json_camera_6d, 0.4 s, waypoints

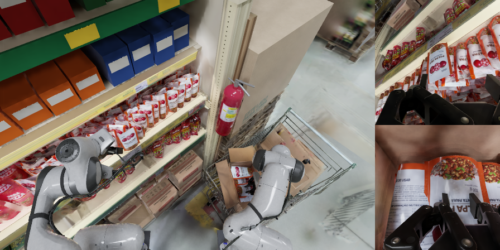R 428 467 1522, -60 49 64, -6 -82 57, 36. L -350 113 939, -2 11 99, -100 -3 -2, 89. Camera 1133, 1 -57 -82
{"right": {"position": [0.428, 0.467, 1.522], "rotation": [-0.800, -0.302, -0.518, -0.062, -0.818, 0.572], "gripper": 0.036}, "left": {"position": [-0.350, 0.113, 0.939], "rotation": [-0.031, 0.993, -0.113, -0.999, -0.034, -0.021], "gripper": 0.089}}

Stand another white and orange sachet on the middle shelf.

{"right": {"position": [0.420, 0.440, 1.475], "rotation": [-0.800, -0.302, -0.518, -0.062, -0.818, 0.572], "gripper": 0.000}, "left": {"position": [-0.350, 0.113, 0.939], "rotation": [-0.031, 0.993, -0.113, -0.999, -0.034, -0.021], "gripper": 0.089}}
